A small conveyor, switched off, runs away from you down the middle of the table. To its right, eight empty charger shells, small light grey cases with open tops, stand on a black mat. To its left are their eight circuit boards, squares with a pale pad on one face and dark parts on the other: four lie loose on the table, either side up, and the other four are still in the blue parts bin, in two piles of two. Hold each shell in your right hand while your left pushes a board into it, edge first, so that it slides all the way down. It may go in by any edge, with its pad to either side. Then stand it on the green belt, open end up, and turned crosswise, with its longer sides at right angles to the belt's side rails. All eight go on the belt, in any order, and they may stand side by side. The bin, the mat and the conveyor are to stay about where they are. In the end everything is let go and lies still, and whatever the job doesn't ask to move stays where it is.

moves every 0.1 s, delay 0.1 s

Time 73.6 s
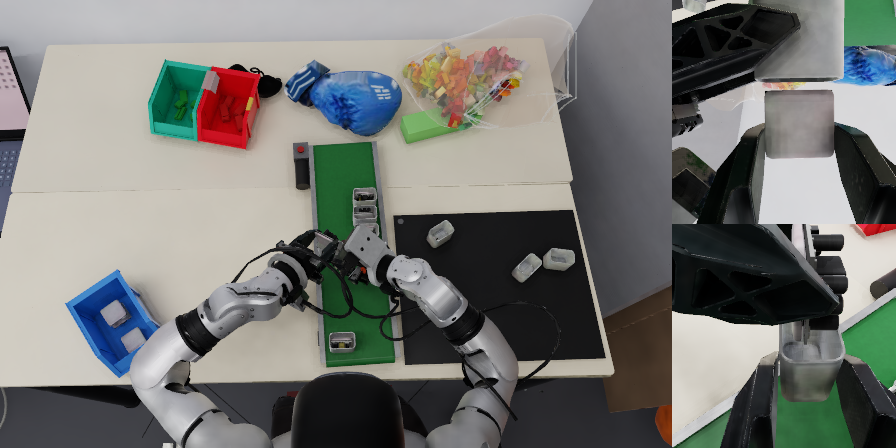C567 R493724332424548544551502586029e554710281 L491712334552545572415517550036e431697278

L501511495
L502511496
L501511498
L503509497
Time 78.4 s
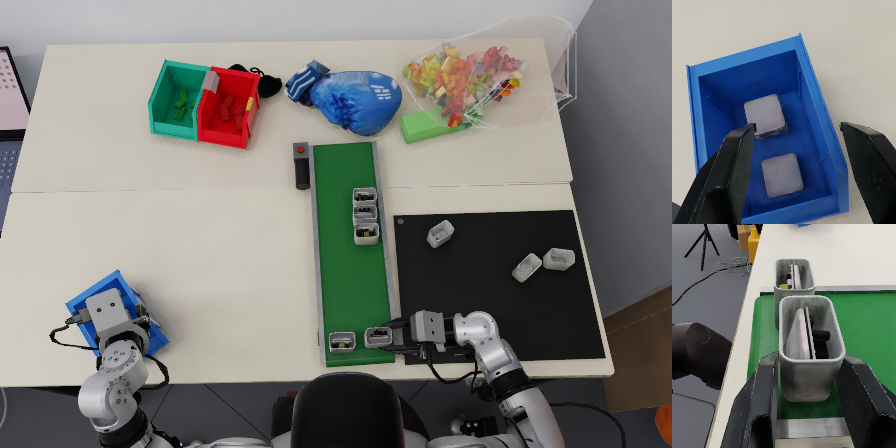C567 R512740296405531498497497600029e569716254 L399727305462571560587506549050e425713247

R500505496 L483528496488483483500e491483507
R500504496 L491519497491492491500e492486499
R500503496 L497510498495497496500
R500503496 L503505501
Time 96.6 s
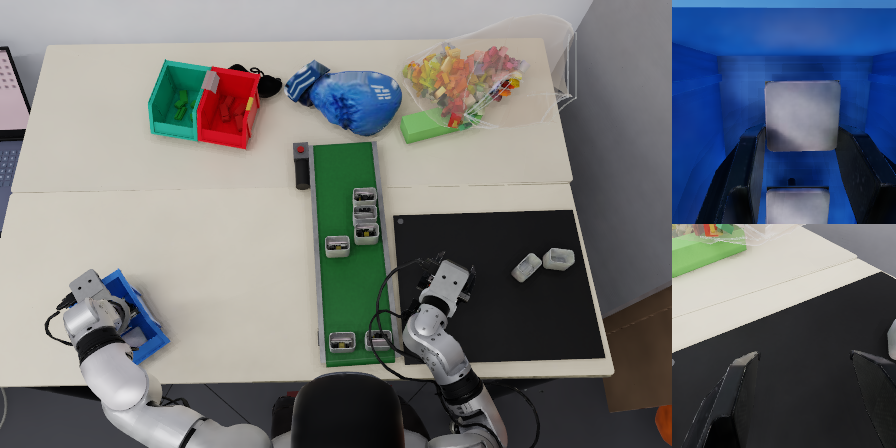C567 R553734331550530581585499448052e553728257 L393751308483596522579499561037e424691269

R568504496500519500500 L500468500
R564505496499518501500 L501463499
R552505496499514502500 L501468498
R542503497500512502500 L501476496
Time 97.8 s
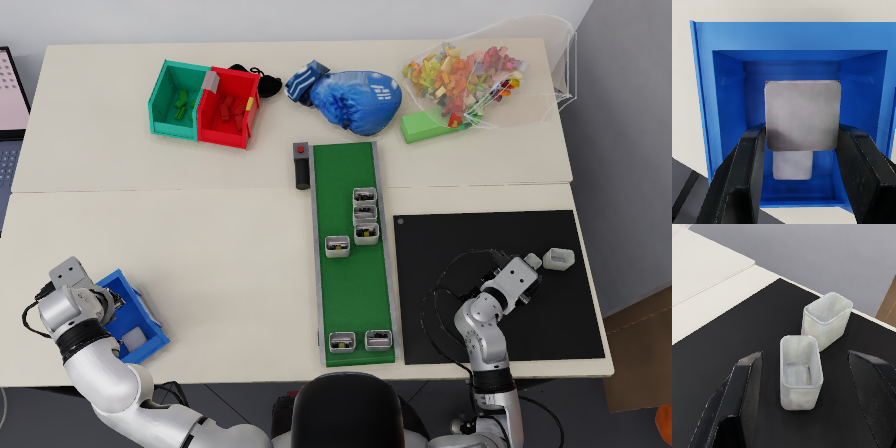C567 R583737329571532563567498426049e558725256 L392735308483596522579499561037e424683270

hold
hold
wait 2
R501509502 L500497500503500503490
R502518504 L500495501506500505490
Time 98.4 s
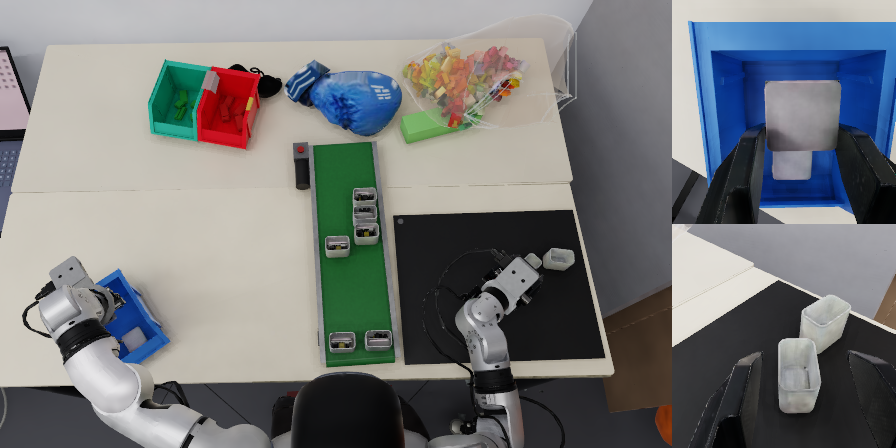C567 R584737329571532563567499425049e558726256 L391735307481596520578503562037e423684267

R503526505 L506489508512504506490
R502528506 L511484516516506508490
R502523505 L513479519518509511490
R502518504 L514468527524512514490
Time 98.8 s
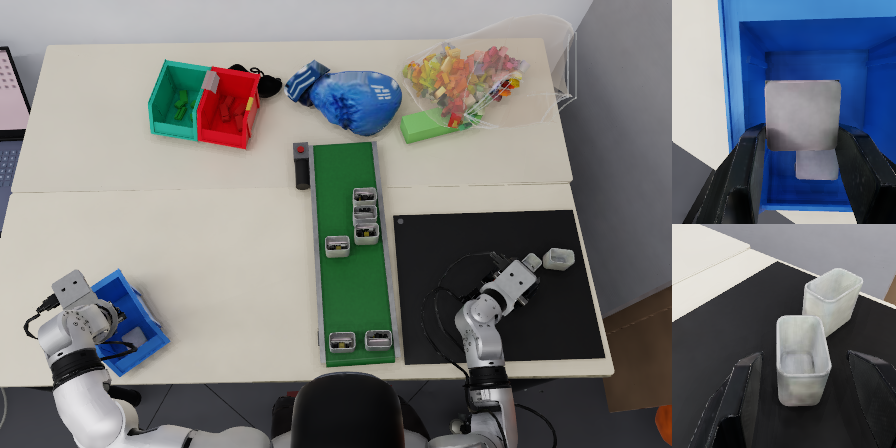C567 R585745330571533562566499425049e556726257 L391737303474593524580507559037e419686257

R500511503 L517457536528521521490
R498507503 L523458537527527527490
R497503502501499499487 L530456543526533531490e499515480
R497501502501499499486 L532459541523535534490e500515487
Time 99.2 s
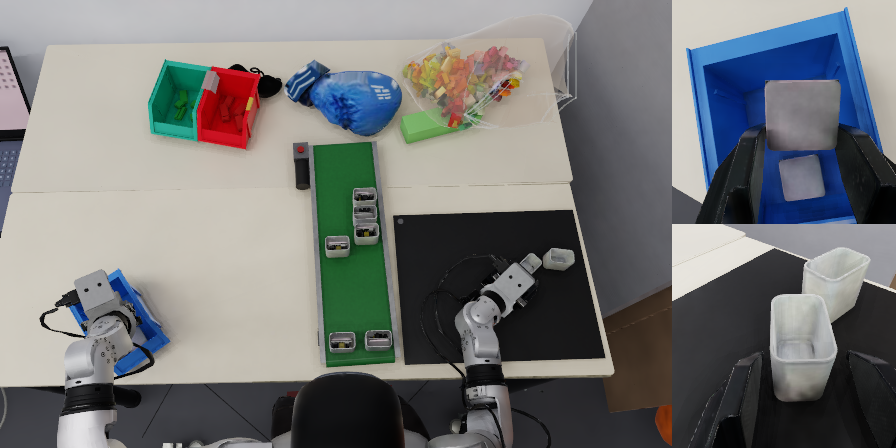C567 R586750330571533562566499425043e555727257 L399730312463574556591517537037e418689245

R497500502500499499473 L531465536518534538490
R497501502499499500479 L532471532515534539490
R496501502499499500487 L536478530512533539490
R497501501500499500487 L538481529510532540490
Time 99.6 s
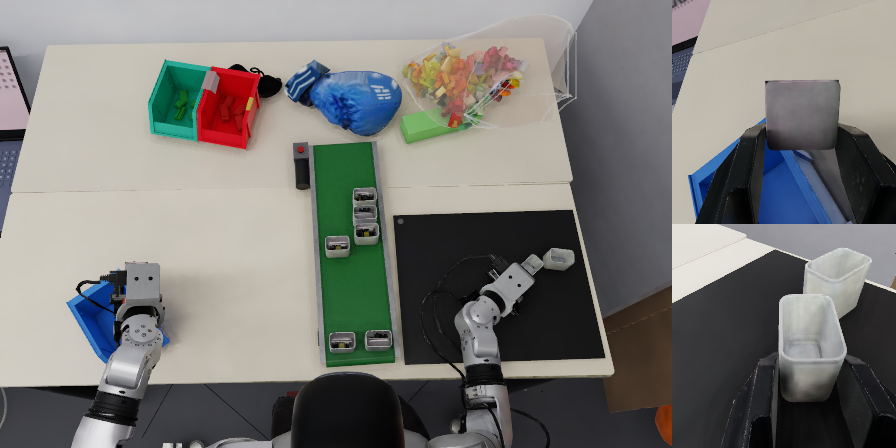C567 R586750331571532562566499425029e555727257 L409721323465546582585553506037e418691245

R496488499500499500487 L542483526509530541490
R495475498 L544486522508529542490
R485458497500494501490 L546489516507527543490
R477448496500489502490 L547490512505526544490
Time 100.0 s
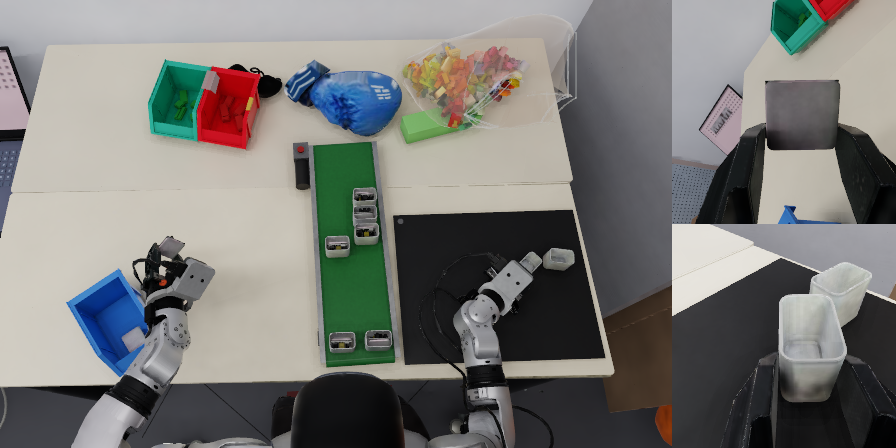C567 R584744331570532564568498426029e557726257 L423715332479525595554584490037e418690249

R454458499499475502490 L550492507503525544490
R436472501497464503490 L552490503503525545490
R425485503496457503490 L555490498503525545490
R420490504496454503490 L557489494502525545490
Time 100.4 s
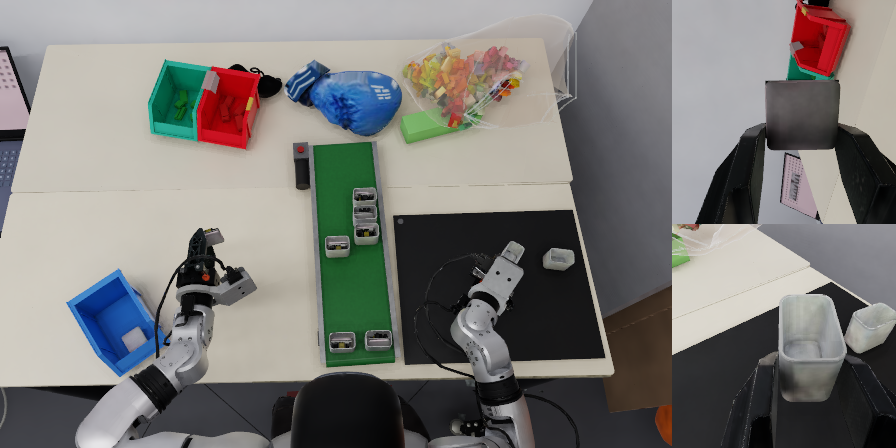C567 R566730331542534584590498456029e563723254 L444711335503515599494599485037e419690256

R420493502495454503490e507492504 L558489489502525544490
R420494500495454502490e505491512 L558490486502525544490
R421494500495454501490 L558492486503526543490
R423495499495455500490 L558493488505527543490
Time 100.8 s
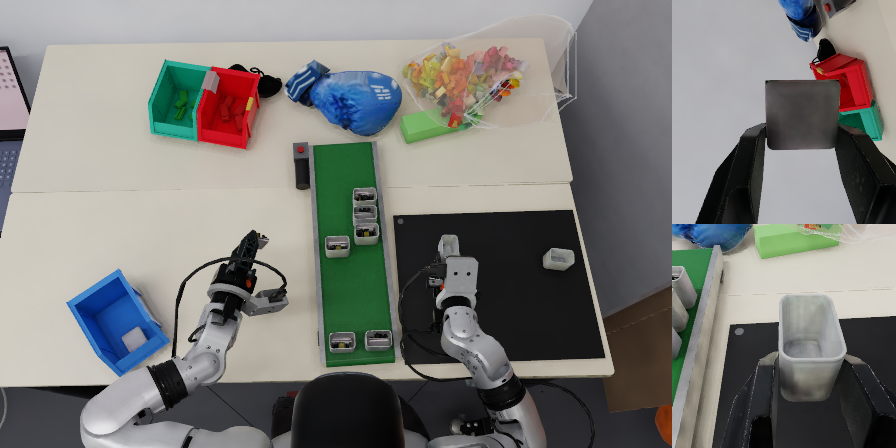C567 R541727332497538592600499504029e565720256 L461708333522520596447585494037e420689261

R423497498494455500490 L555496492508528542490
R425500498493456499490 L552498495511528541490
R431501498493458497490 L542502502514525537490
R436501499494460496490 L535504507516523533490
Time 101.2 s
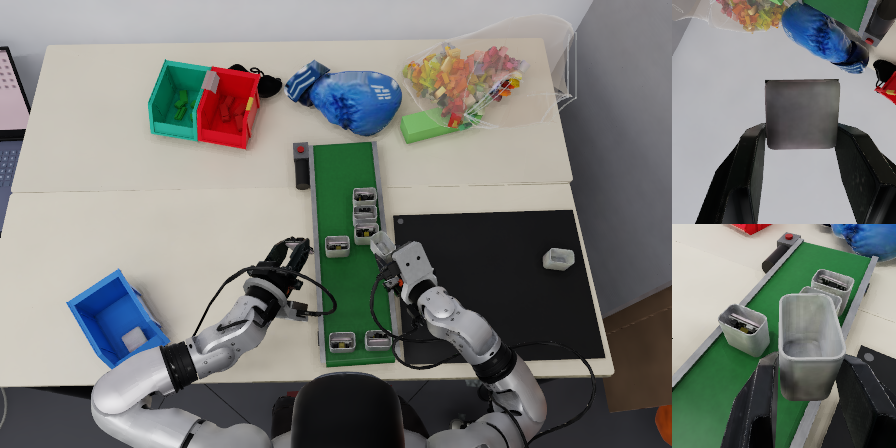C567 R512724332448542574582500558029e564714268 L481705330543527587417549526037e423688268

R449503499495468497490 L522505511514517524490
R461503500496475498490 L516504511512514517490
R480502501498487499490 L507501508508507509490
R493499503499495500490 L504497504505504504490
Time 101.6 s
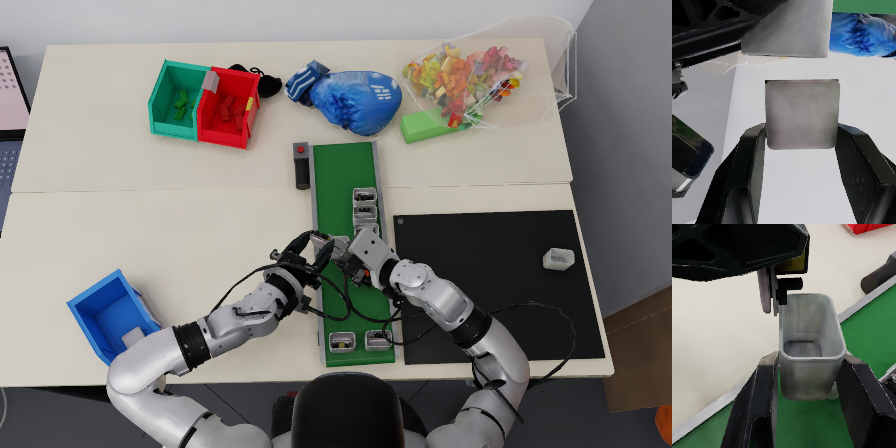C567 R493725331425548545552501586029e557708280 L490709334552528580415518549037e427688274

R500497503 L502495501503502500490
R500494503 L503494500
R500493503 L502493501
R500493503502501502490 L502494501
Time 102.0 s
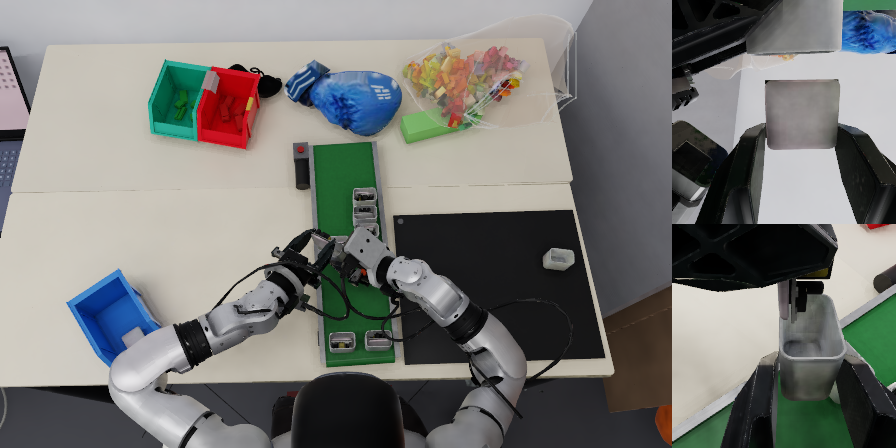C567 R493726331425549544551502586029e556707281 L490709334553528580415517551037e427689275

R500493503 L502494501
R500494502 L501496500
R499497501 L501498500
hold
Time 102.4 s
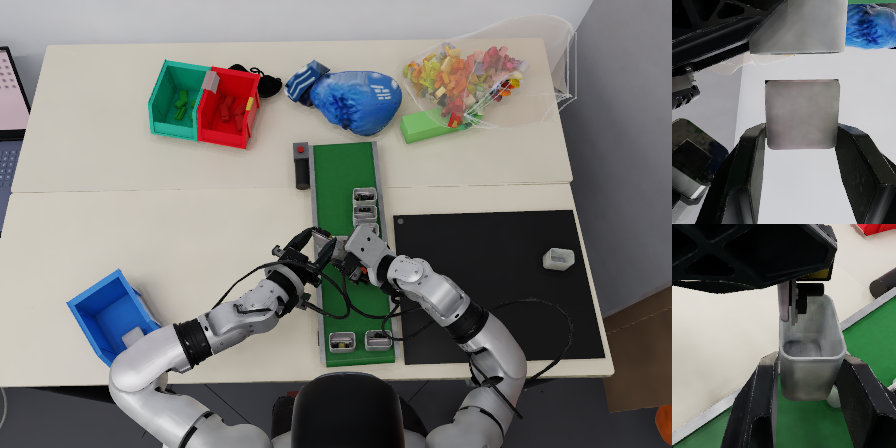C567 R493724332424548545551501586029e556707281 L490708334554526580416517551037e427689275

hold
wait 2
L501502502
L502503504
L503505506
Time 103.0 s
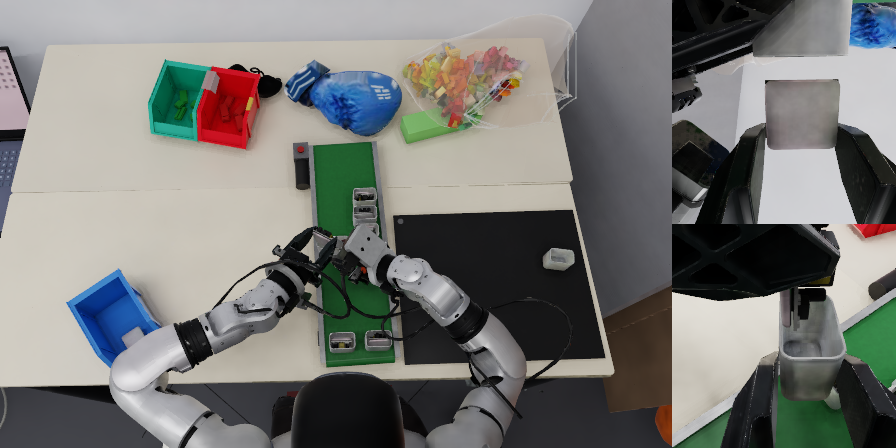C567 R493724332424548545552501586029e556707281 L491708334554526580416517552037e428689275

L503506505
L502508504
L502508503
L501508500
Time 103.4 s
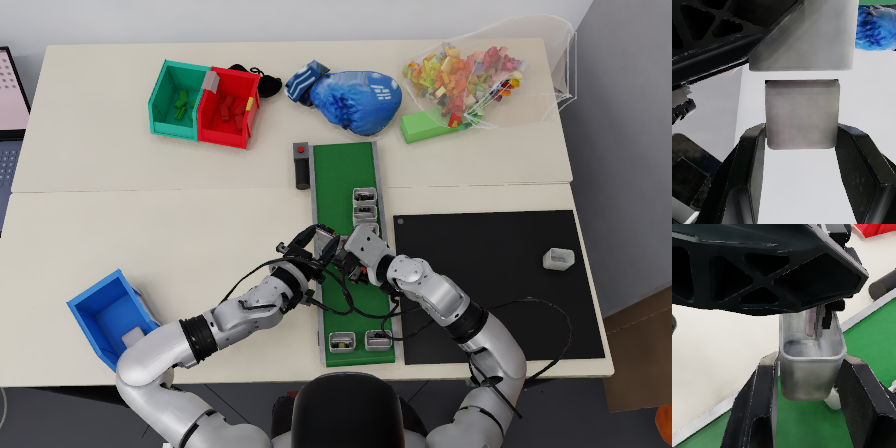C567 R493724332424548545552501586029e556707281 L492710336554526580416517551037e429691276

L500507497
L499508497
L501509497
L501513498
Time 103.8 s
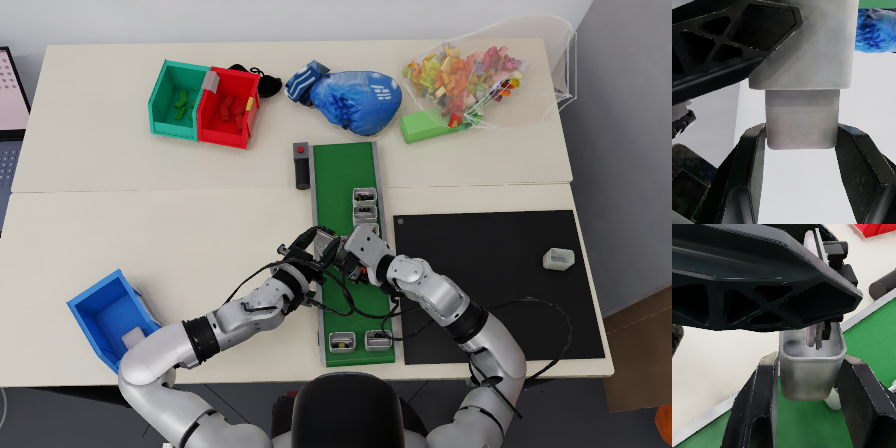C567 R493724332424548545552501586029e556707281 L492711336554525580416517551037e429692277

L502517498
L501515498498500502490
R499497499 L500513498497500503490
R498496499 L499512497496500503490
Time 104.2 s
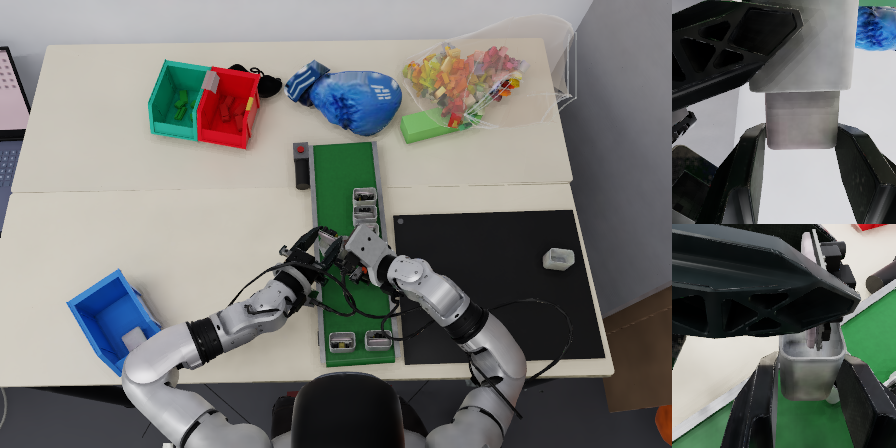C567 R494725332426549546553501585029e556707281 L493712336554522581416517551037e430694277

R498496499 L499512497496500503490
R498496499 L499512497496500503490
R498497499 L499512497497500503490
R498497499 L499511497497500503490
R498497500 L499510498497500503490
R498496500 L499510498497500502490
R498496500 L499510498497500502490
R498497500 L499510497497501502490
R498497500 L499510497497500502490
R498497500 L499510497497500502490
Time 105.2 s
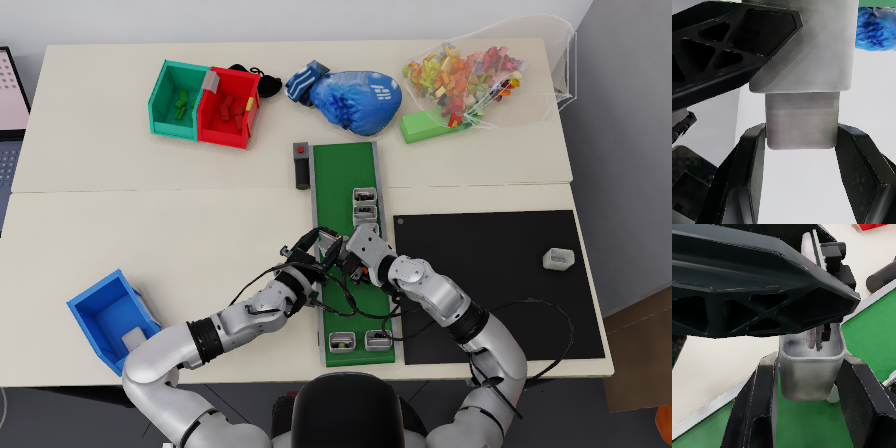C567 R494725332426549545553501585029e556707281 L493712336554522581416517552037e430694277

R498498500 L499510498497500502490
R498498500 L499511498497500502490
R498498500 L499511498497500502490
R498498500 L499510497497500502490
L499511497496500502490
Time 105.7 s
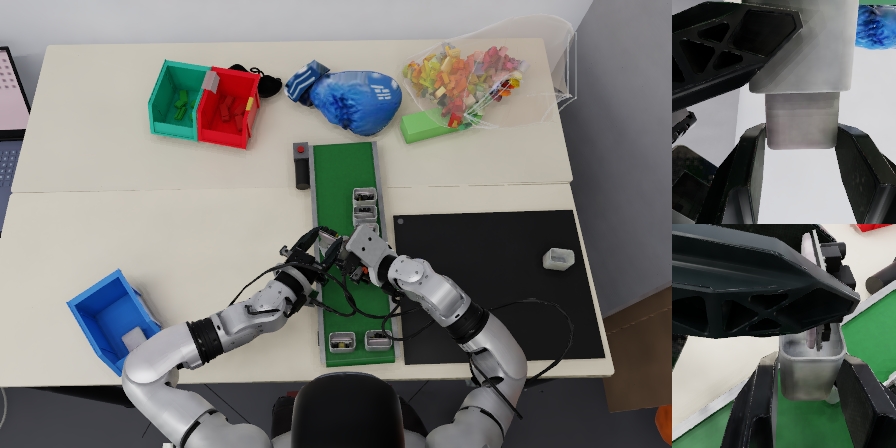C567 R494725332426549546553501585029e556707281 L493712336554521581416517552037e430694277

L499511497496500502490
L499511498496500503490
L499511498496500503490
L498503498496500502490
L497495498496500502490
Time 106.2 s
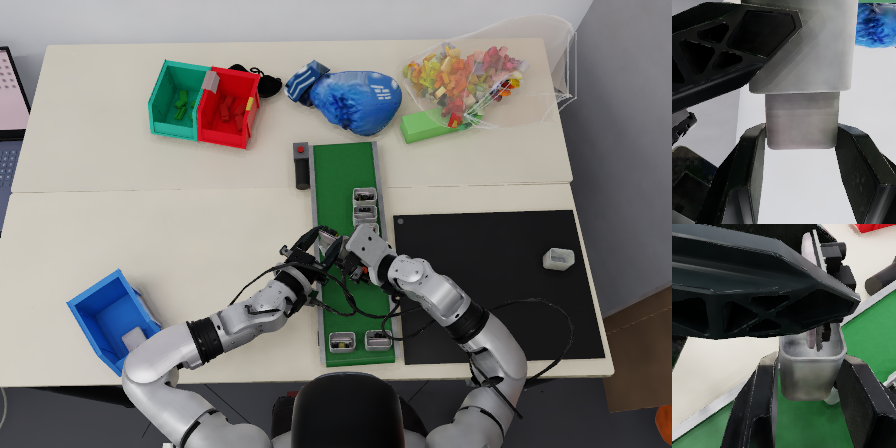C567 R494725332426549546553501585029e556707281 L493712336554522581416516552037e429693277

L497495496497500502490
R502504499 L498496494
R503505500 L500498494
R505506501498502499490 L501499495
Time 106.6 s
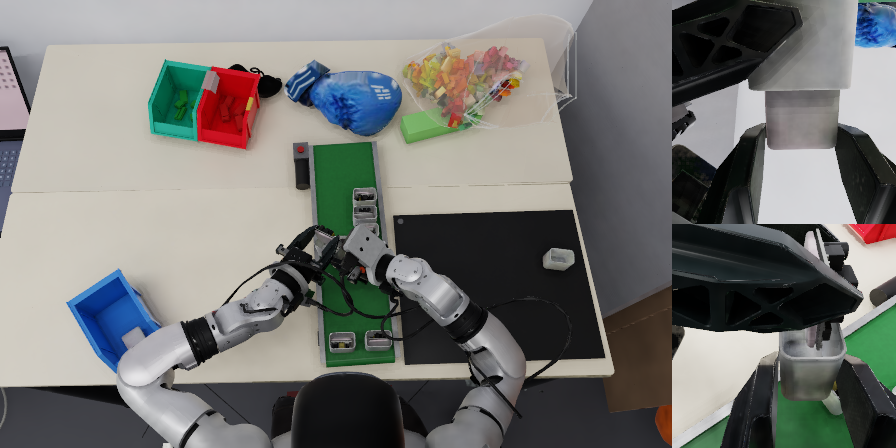C567 R492723331423546544550501587029e556707281 L491710335553525581415515550037e429691276

R506506502498503498490 L501500497
R506506503498503498490 L502500497
R506506503499502498490 L502500497
R505505503499502498490 L502500498
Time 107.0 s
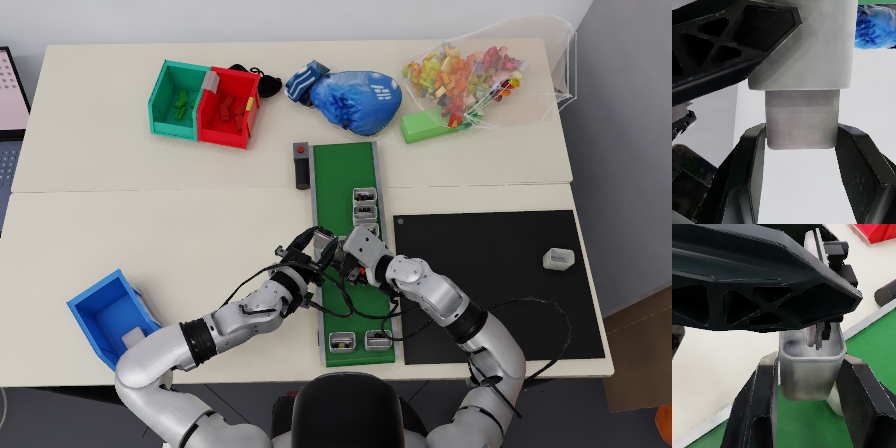C567 R492723331423547544550502587029e556707281 L491710335553526581415515550037e428691276

R504504502 L501499499
R504505501 L501497500
R503506499 L500495501
R502505499 L500495501
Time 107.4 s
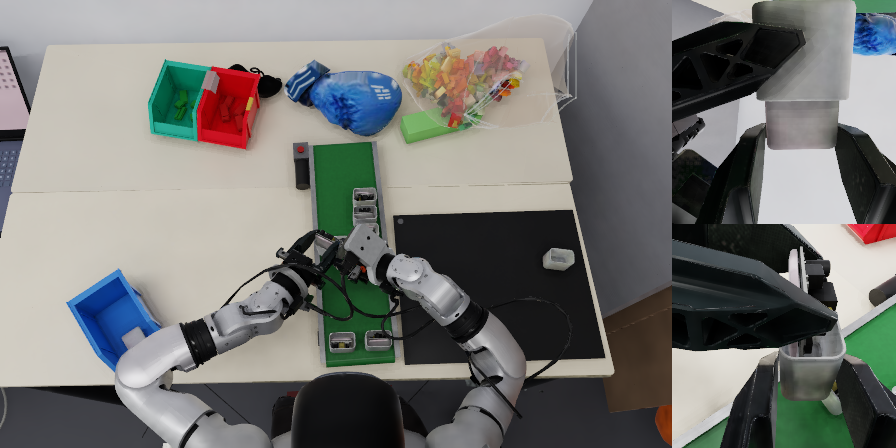C567 R492723332424546545551501586029e556707281 L491711334553527580415516551037e428691276

R501504499 L500496501
R500503499 L499497501
R501503499 L499498501
R501502499
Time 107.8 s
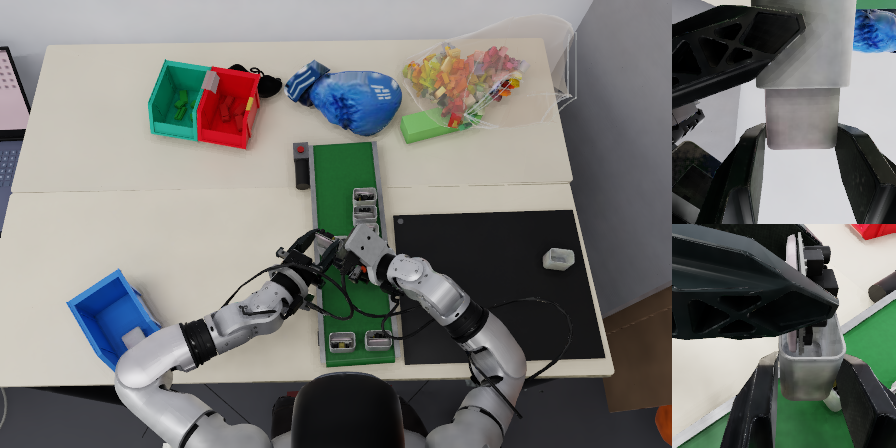C567 R493724332424547545551502586029e556707281 L491710334553526580415516551037e428691276

hold
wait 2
L501501500
L501502500
L502504500
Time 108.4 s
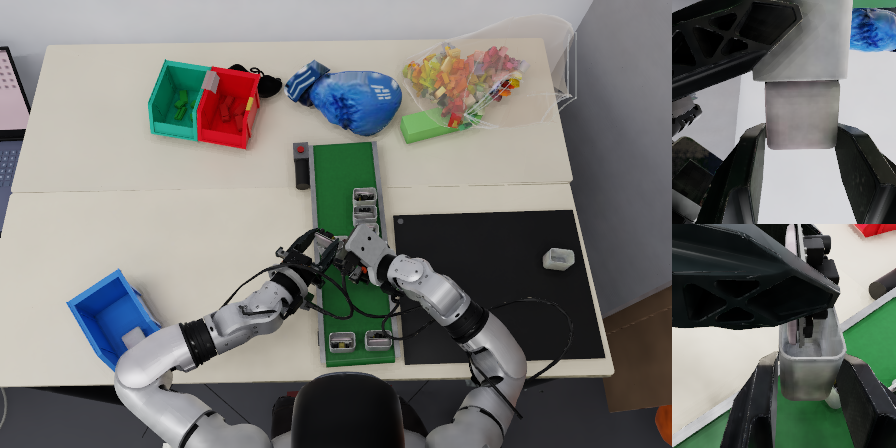C567 R493724332424548545552502586030e556707281 L491710334553526580416516551037e428691276

L501507499
L500510499
L500512499
L501512499
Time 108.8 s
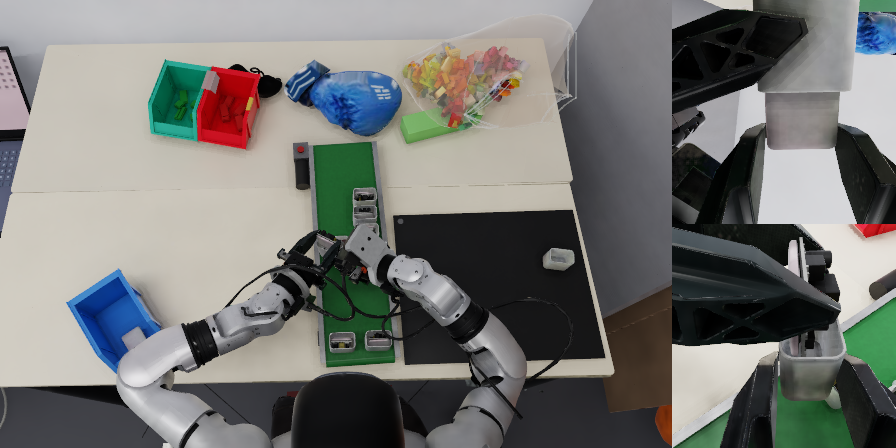C567 R493724332424548545551502586030e556707281 L492712334554526580416517551037e429692276

L501512499
L500508500
L500505500
L500503500
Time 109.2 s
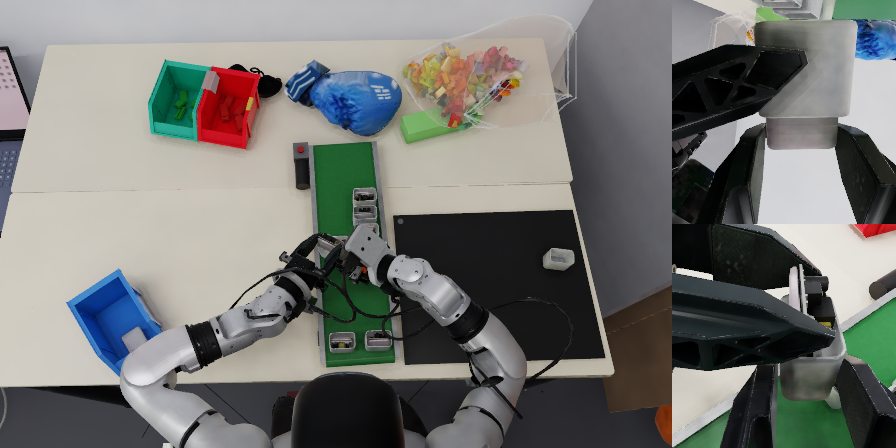C567 R493724332424548545551502586030e556707281 L492714334554526580416517551037e429694276

L500503499
L500503499
L500503499
L500503499
L500502499
hold
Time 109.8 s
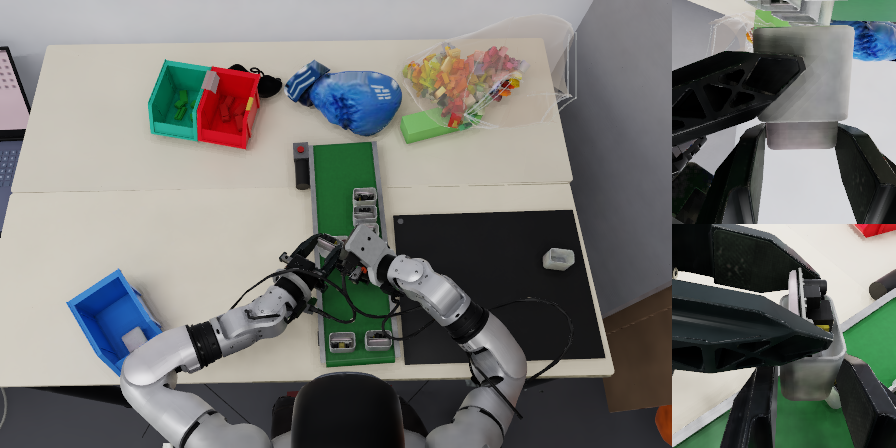C567 R493724332424548545551502586030e556707281 L492715334553526580415517551037e429694276

hold
hold
L500500500499501500515
L500500500500501500515
L500500500500500500510
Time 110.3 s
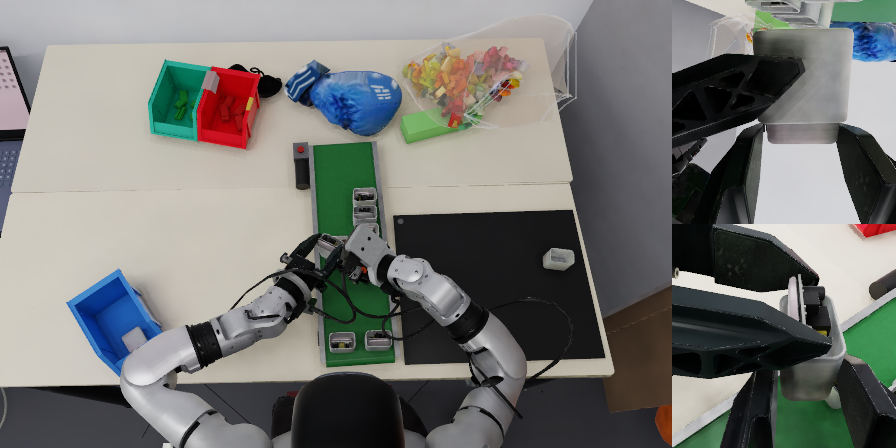C567 R493724332424548545551502586030e556707281 L492715334554526580416517551045e429694276

hold
hold
hold
L491497491495497492500
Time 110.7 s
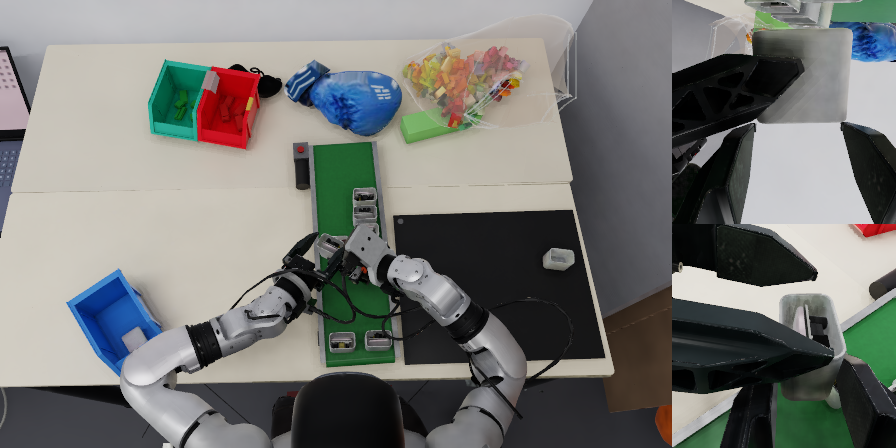C567 R493724332424548545552502586030e556707281 L492715334553526580415516551050e428694275

L482494481490493484500
R500500493501494502490 L470492473486486469500
R501500485502488504490 L464491471485480460500
R502500471504478507490 L457493474487475453500
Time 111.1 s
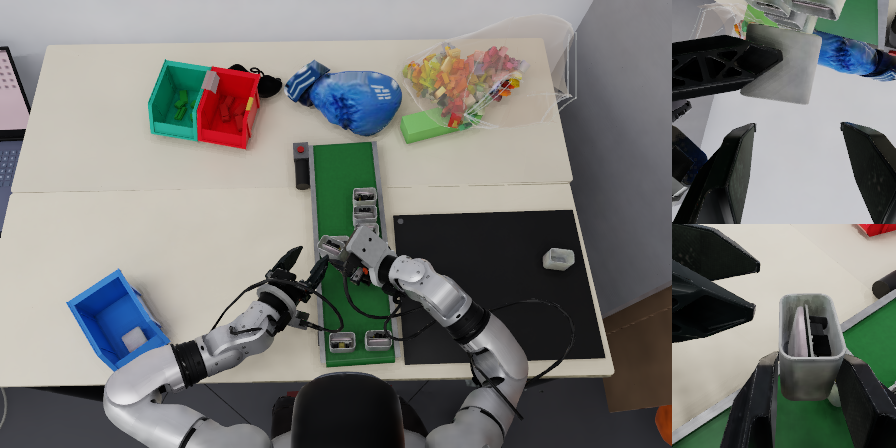C567 R494725330421547540547503588030e558707279 L481716326547526585417547531050e423694266

R502499461505470509490 L455492478491474451500
R502499456505466510490 L451495483494473451500
R502499456504466511490 L448498486496472451500
R503510468503475508490 L446502486497472451500
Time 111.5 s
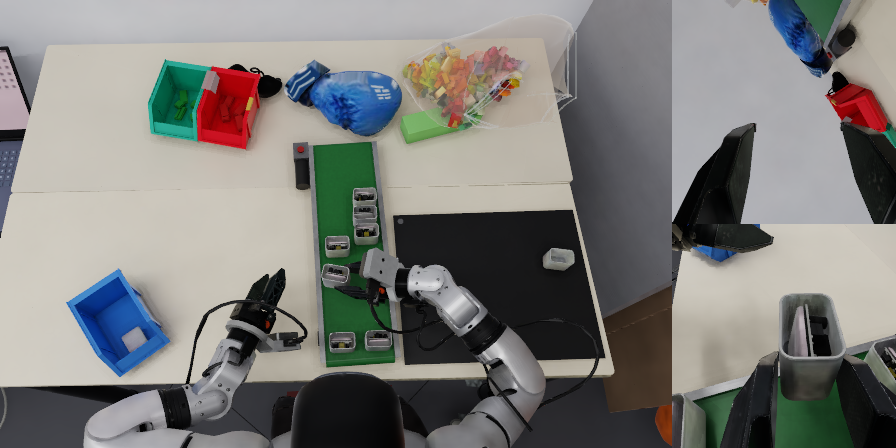C567 R495725315407535510511502599029e562709275 L464716319528514595455589500050e419694253

R503520478502483506490 L445505485496472451500
R501524490501491503490 L445505485495472451500
R501524496500496501490 L448503487495473450500
R500521499 L451499490496472450500e502495459
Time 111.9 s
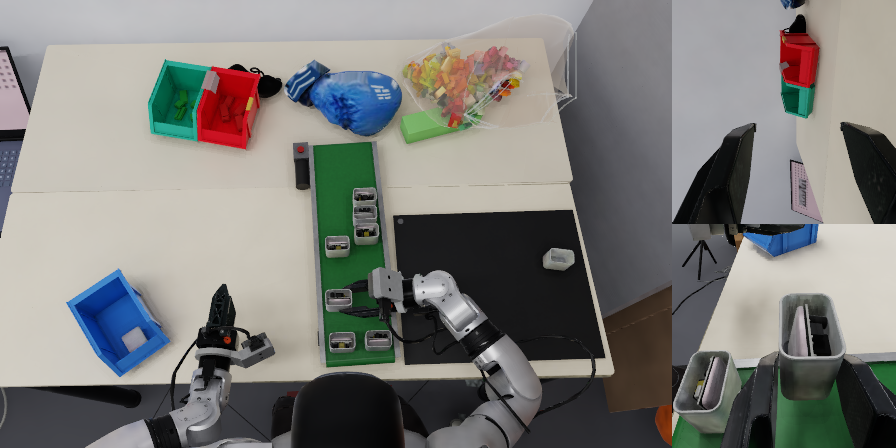C567 R495732310405531497497500600029e561712273 L443722311498517599513598484050e418693241

R500520499 L451496492498471451500e507509454
R500516499 L453495493498470453500
R500514499 L455500491494472456500
R500511499 L458506489492470456495
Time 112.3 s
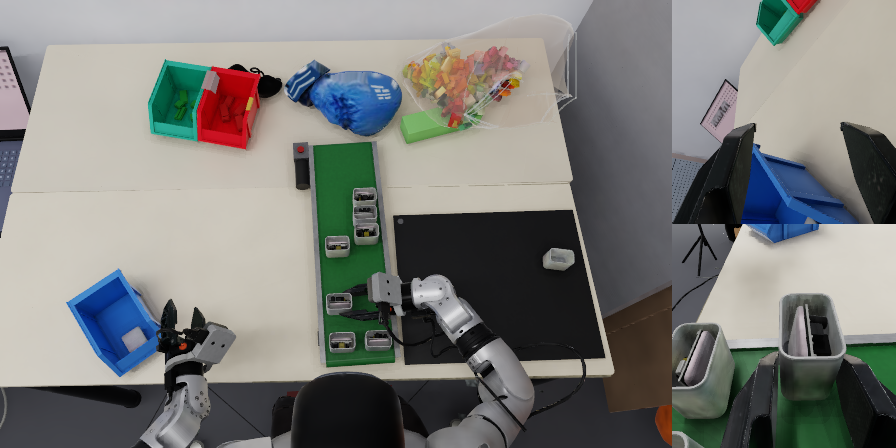C567 R496738310405531497497500600029e560715272 L426722308474529592569572497050e421695228

R499510498 L458511485490468456495
R499508498 L459515484490466456500
R499507498 L459518482491464457500
R499506498 L462521483492464461500
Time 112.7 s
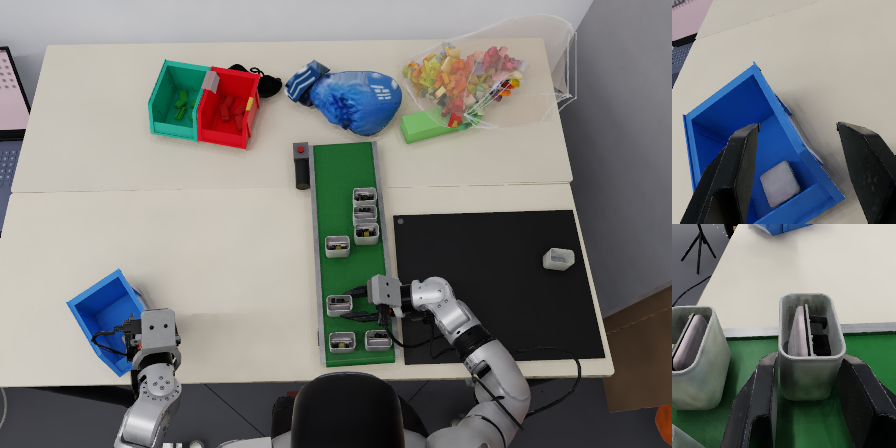C567 R496740310405531497497500600029e559716272 L412725304461550578591535522046e422700227

R499506498 L465524483493464464500
R499504498 L475525486494473473500
R499502498 L482525489495480481500
R499502498 L492517493496490490500
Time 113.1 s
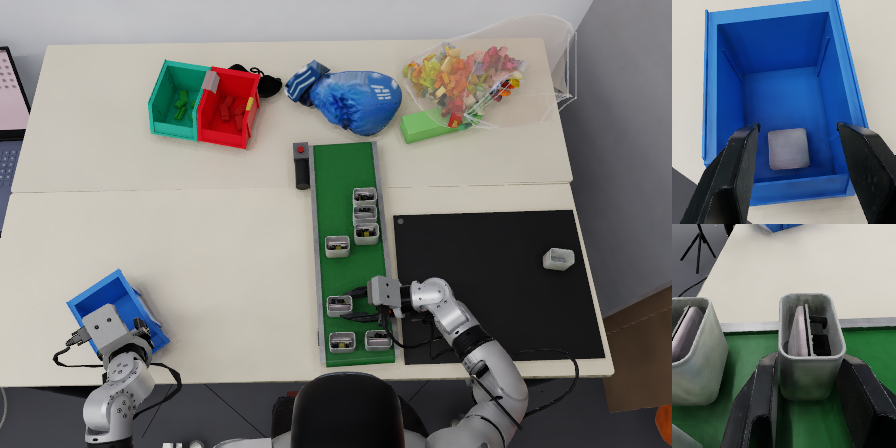C567 R496742311405531497497500600029e558716272 L400732299459571557582502557046e421702231

R499502498 L496510496497496496500e501506503
R499502498 L499504497e501505501
R500501498 L500502498
R500501498 L498501497
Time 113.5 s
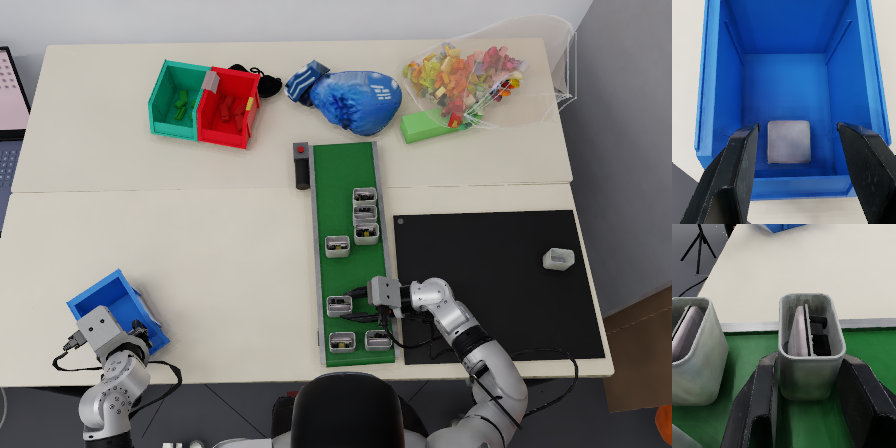C567 R496742310405531497496500600029e558717272 L400734299461574555580498560046e422704232

R500501498 L499501498
R500501498
hold
hold
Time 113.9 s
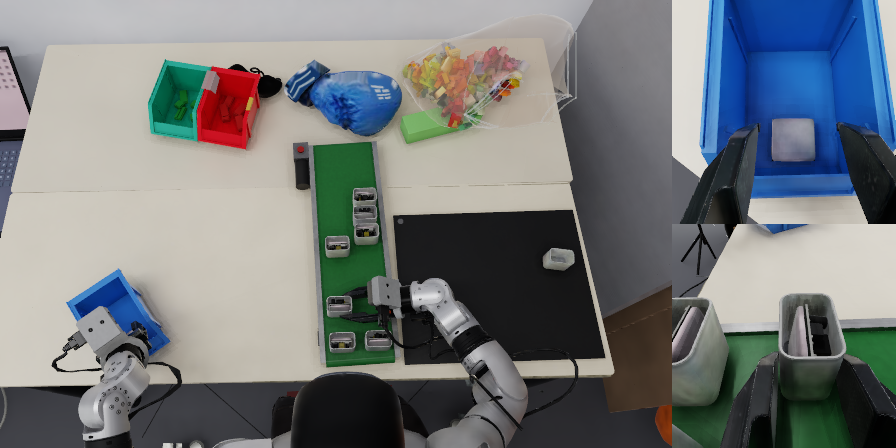C567 R495742310405531497496500600030e558717272 L400735299460574554580499560046e421703232

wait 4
R500501500500500500514 L500502500498500498500
R500501500500500500513 L500505500496500497500
R500489501501500500509 L500510500492500494500
R499474505503501501500 L501513500490501491500
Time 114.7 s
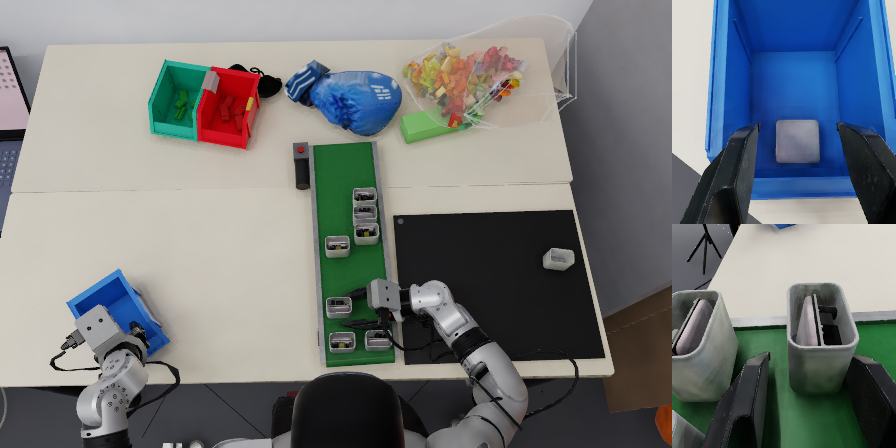C567 R496743309405532494495503600041e560716271 L399736299461577551580501560046e421702234

R504457506503506501500 L501516499488500490500e497500520
R508447507502511502500 L502520497487500488500e499506523
R523458509502525500500 L503523496485500488500
R534473510501537500500 L502527493482501488500
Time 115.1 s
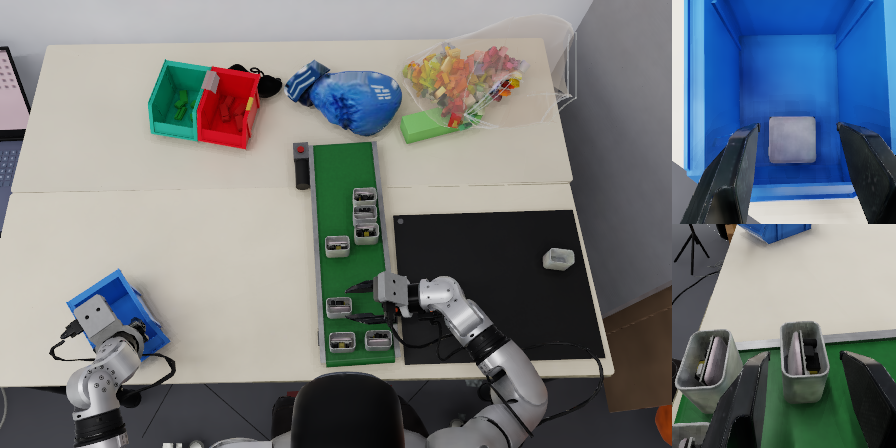C567 R499732310406534504505502600041e565711269 L399739300469585543580499560046e420702241

R543485512501544498505 L502524494483501489500
R544485515503545499505 L502523493485500489500
R547488516503546498505 L502520493487500491500e503503522
R549490517503547498500 L501516494490500494500e504505519
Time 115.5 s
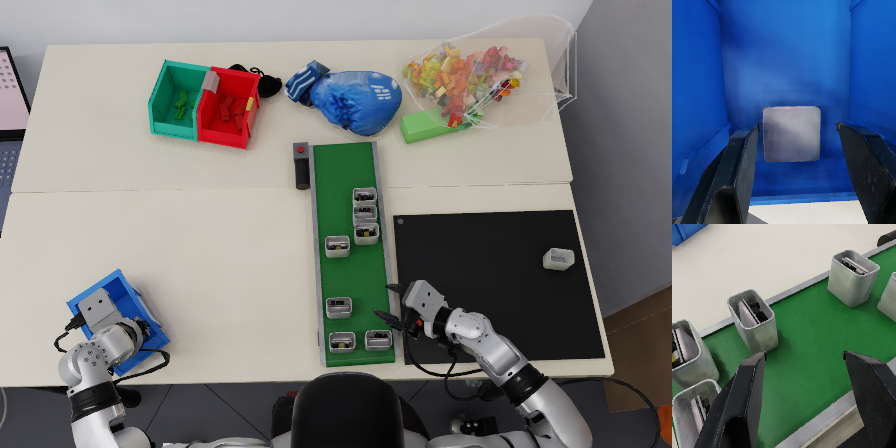C567 R516731312422540549555504584046e575705254 L400746300482594528581498559046e420701249

R555492518502547497500e503499472 L501512494492500496500
R561494518501546497500e500503477 L500509494494500497500
R567497517500542497506 L502505498496501497500
R570498515499538497506 L502503500
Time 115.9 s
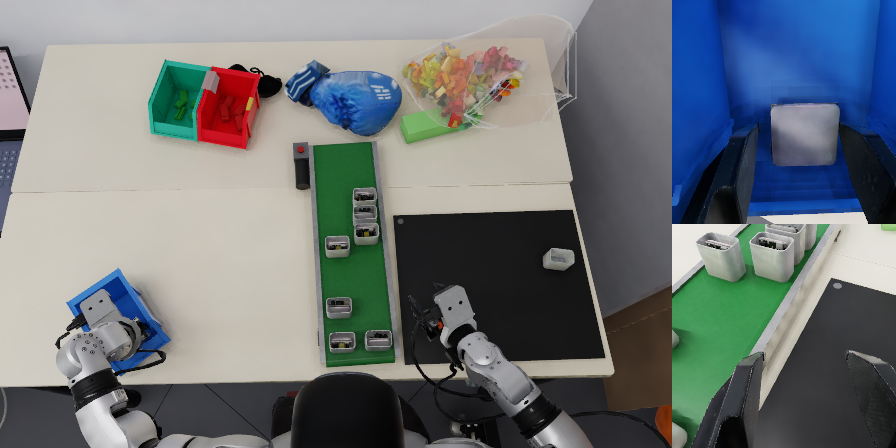C567 R535732317462544581591502542049e577704244 L400750298486597520580499560046e420702254

R571500515497533498506 L502501500499501499477
R572502514497530498500 L501500500500501500477
R573503513496526499500 L501499501500501500487
R574503512496523499500 L501499501500501500487
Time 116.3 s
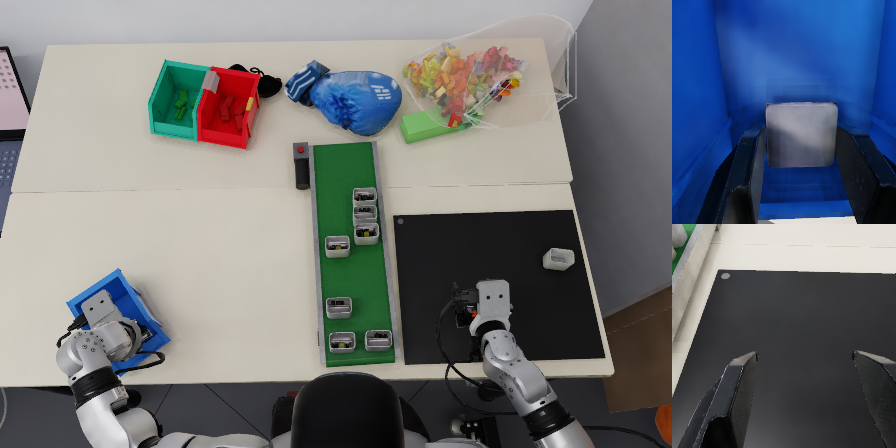C567 R560734321498550586600501502056e577703242 L400751298487597518580500560037e420702254

R574503512496520499506 L501490502507500505487
R573502512497518499506 L500480501513500509490
R570502511497515500505 L502464507523501514490
R566503509496512500500 L503453513530501517490
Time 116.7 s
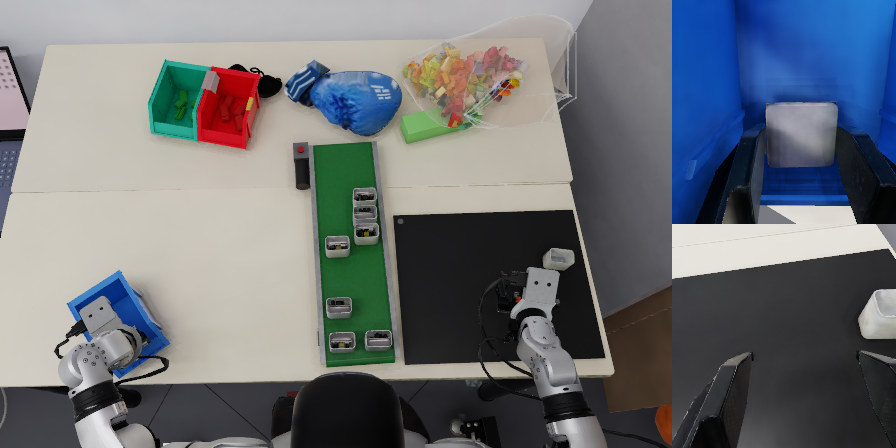C567 R583736325514555582598502482062e577701245 L399747295477594526580503560037e421704247

R556504505496509499500 L502455513528501516490
R549503503497508498500 L499460512524500514490e509518484
R532501500498505498500 L497475507513500509490e506512495
R519498499499503497500 L497488502506499504490
